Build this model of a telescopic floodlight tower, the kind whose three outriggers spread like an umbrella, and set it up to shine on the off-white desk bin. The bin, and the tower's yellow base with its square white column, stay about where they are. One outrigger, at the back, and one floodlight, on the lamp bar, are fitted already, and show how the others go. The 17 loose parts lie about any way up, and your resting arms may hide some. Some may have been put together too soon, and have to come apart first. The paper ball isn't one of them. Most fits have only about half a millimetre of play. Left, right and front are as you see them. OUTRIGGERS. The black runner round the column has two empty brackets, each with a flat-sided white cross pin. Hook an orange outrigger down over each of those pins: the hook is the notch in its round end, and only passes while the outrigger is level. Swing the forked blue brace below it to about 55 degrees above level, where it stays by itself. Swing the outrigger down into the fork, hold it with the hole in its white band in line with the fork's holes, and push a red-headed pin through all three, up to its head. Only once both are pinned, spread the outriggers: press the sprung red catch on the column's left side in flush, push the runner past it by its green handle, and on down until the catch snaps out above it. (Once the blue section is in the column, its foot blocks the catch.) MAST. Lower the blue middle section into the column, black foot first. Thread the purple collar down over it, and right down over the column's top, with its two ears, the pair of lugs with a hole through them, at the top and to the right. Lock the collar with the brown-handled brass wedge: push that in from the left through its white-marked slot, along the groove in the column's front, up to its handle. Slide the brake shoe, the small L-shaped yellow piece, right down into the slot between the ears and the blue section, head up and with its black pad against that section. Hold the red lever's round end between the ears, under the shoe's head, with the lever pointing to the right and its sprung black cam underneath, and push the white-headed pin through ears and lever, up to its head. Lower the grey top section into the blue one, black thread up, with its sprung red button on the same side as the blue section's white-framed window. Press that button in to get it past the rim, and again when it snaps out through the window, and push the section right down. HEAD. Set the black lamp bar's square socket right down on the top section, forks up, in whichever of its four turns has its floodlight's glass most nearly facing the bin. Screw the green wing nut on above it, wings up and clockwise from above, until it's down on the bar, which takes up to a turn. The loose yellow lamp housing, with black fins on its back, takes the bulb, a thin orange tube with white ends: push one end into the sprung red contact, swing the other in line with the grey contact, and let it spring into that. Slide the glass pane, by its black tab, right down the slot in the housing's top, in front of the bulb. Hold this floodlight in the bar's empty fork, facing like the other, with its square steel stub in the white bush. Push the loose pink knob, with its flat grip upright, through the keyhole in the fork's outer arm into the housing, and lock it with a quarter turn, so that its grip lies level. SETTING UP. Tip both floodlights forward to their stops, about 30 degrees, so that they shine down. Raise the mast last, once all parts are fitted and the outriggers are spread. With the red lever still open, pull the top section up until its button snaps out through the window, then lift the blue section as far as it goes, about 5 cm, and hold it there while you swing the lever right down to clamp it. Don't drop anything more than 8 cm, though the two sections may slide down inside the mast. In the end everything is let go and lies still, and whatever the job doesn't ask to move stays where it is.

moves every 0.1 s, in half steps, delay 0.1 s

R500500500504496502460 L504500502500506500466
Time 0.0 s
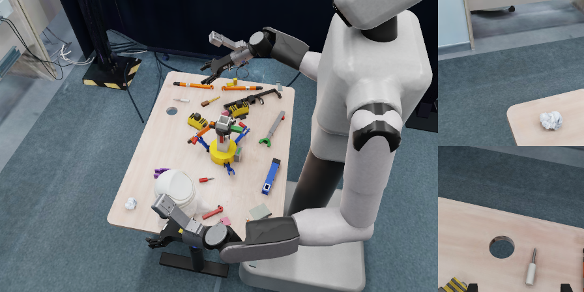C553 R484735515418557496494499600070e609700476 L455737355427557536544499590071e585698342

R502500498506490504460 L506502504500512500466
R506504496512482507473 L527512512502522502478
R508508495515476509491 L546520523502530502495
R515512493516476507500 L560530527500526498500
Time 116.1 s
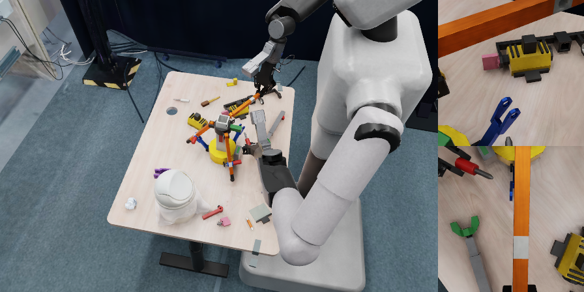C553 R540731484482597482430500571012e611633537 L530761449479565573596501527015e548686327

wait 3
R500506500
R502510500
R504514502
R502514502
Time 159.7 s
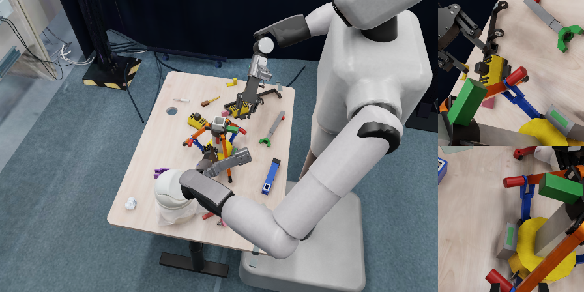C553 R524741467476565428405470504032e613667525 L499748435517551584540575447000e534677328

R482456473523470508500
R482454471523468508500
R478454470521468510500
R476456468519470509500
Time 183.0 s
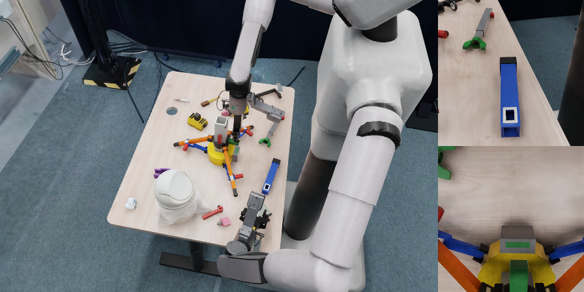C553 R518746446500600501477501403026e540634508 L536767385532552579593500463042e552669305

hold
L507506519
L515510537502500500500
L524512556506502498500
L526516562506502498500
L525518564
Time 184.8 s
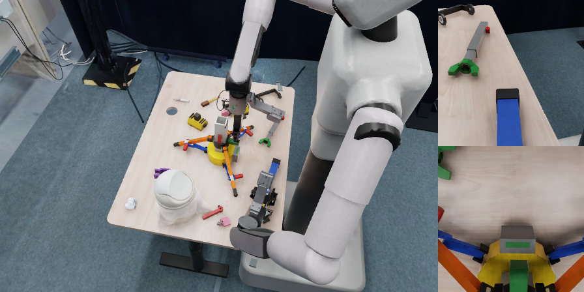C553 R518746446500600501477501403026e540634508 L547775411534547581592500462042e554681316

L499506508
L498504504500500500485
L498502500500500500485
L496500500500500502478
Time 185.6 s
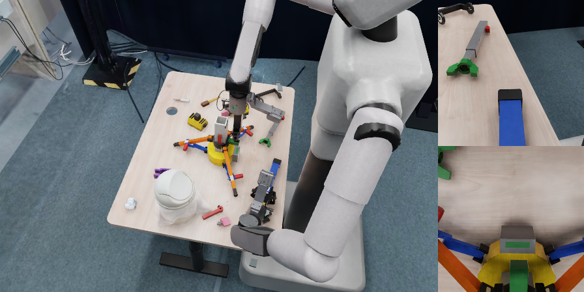C553 R518746446500600501477501403026e541634509 L547776412533547581593500462026e554682317

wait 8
R504484524496502500500
R507468547492504499500
R501454572488506501500
R500446582484508501500
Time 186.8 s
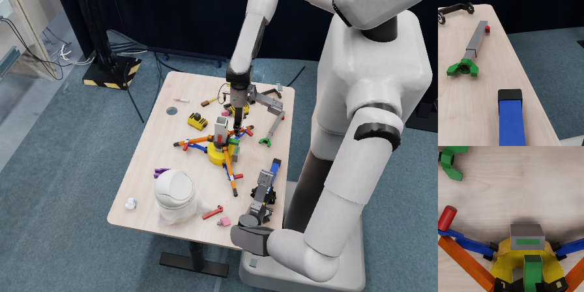C553 R520742451500600496476496403026e546631515 L547776412534547581592500462026e554682317

R490442587480512501500
R480442585476514502500e609486572
R461454565474516502500e587502549
R446464546472518502500
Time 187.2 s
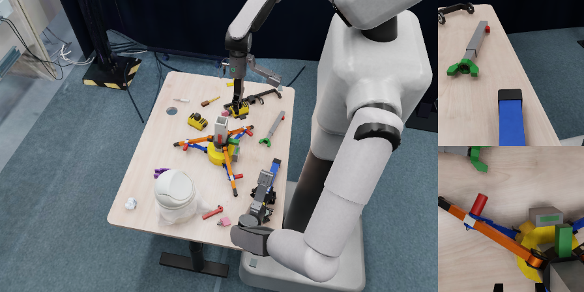C553 R517729468500597478469479407026e564626530 L547776412534547581592500462026e554682317

R438480522472516502500
R441492508474516500500
R462500499482510499500
R470504496486508499500
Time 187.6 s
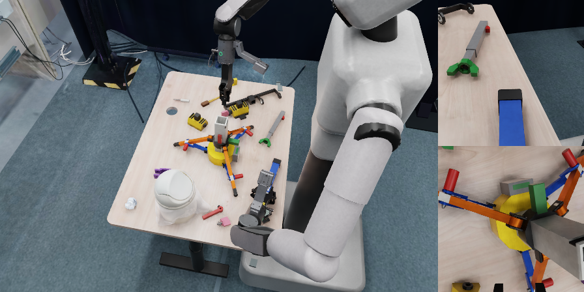C553 R507726470497592461461463416026e569628532 L547776412534547581592500462026e554682317

R473506490486506501500
R475506490488506501500
R480506493490506499500
R484504493490504499500
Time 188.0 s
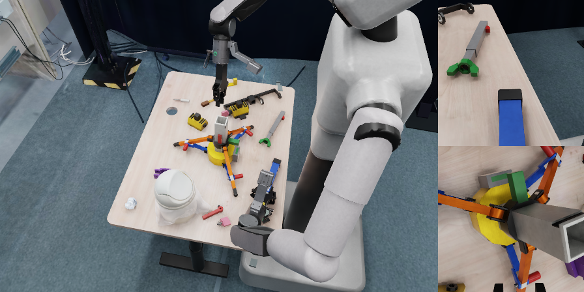C553 R502727468495587452457455422026e567630531 L547776412534547581592500462026e554682317

R486504493488504499500
R486504493486506499500
R486506495484508499500
R488506495486508501500e504522500
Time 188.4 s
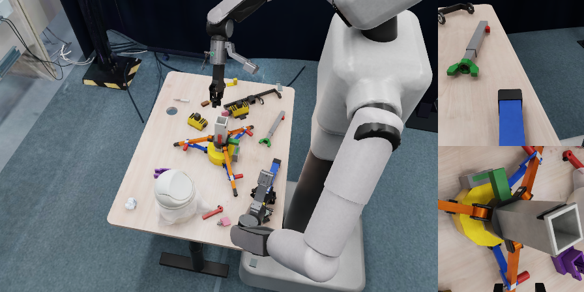C553 R499727466493582443454447429026e566632531 L547776412534547581592500462026e554682317

R492506497492504499500
hold
hold
hold
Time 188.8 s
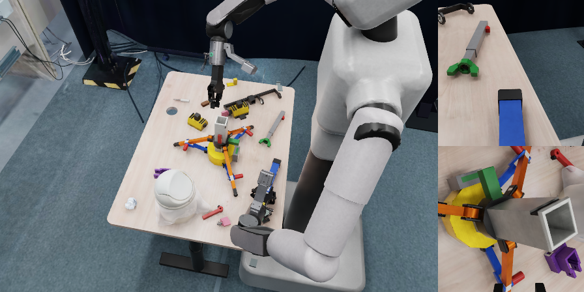C553 R498728466492580441452445432026e566634531 L547776412534547581592500462026e554682317

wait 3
L500482498
L500462496
L500454500495506510490
L498456504491512519490
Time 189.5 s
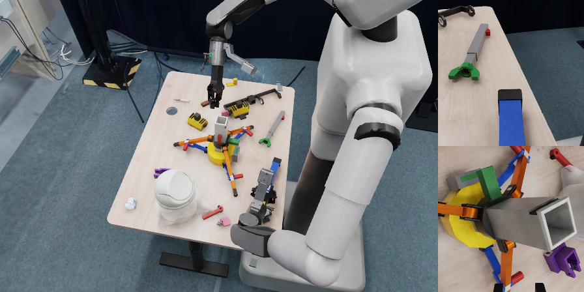C553 R498728465492580440452445432026e566634530 L547772410533551579592501461026e553679313

L493456512490518523490
L491462513490520525490
L486456521490520527490
L484448523488520527490
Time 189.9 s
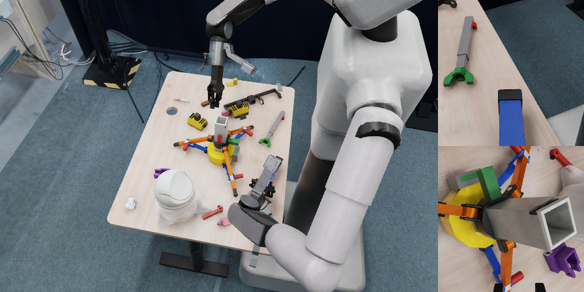C553 R498728465492580440452445432026e566634530 L544765412532564570585513449026e550673309

L478436528488522527490
L476430530488522529490
L471424534490522529490
L471418536490522527490
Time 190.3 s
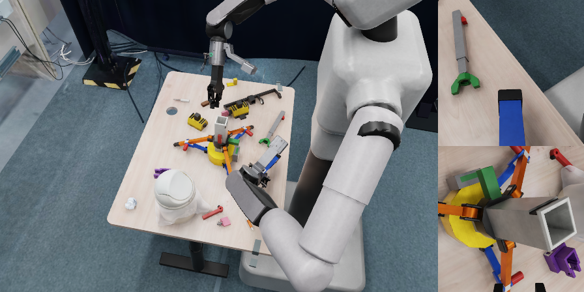C553 R498728465492580440452445432026e566634530 L539754416528576559574522436026e546670309

L467414540488522529490e466500524
L465408546490522529490e459504533
L462404549492522527490
L460406547490522529490
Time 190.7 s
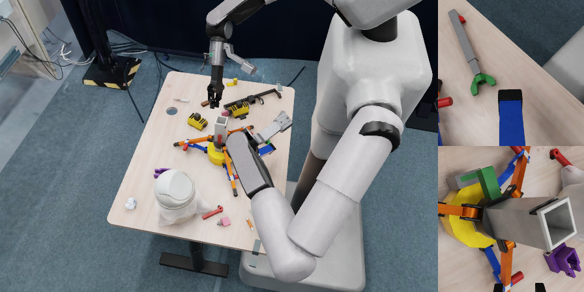C553 R498728465492580440452445432026e566634530 L531736423519587545556528422026e536668315

L458404549488522531490
L460404547488522529490
L460406547490522529490e415440570
L459410545490522529490e416422572
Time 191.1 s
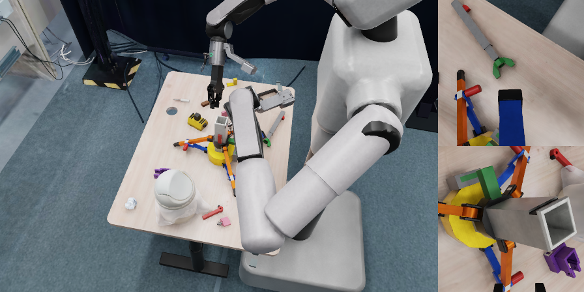C553 R498728465492580440452445432026e566634530 L523720431508593535540529413026e524663326

L457414541486524531490
L459420541486522531490
L459426537486522531490
L457432533486522533490e461366567
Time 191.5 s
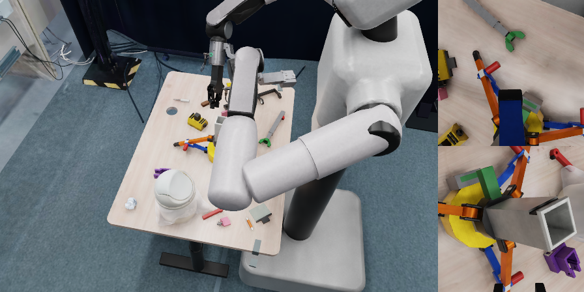C553 R498728465492580440452445432026e566634530 L516704439494596526520527406026e510645340

L462440529486520533490e477376566
L464444529486520533490
L470456526484522531490
L472466522484522529490e508414557
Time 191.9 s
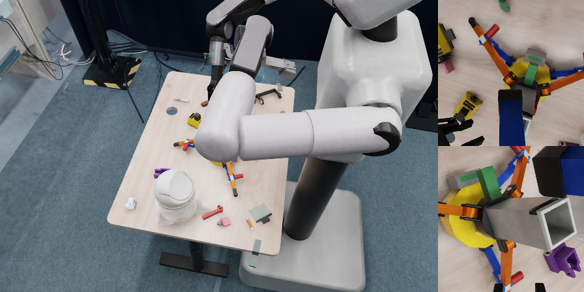C553 R498728465492580440452445432026e566634530 L508692445476595519501520402026e506623353

L479480516484520529490
L479488514486520531490
L489506507484520527490e518444549
L494516504486518525490e523440548
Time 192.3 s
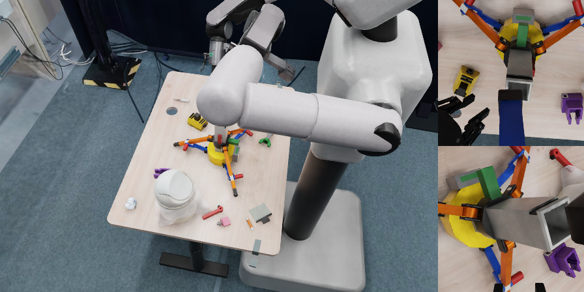C553 R498728465492580440452445432026e566634530 L504689449458590513482506402026e508610364

L494510500491510517490
L500512498496504506490
L500514498e513472515
L502518498e517464519
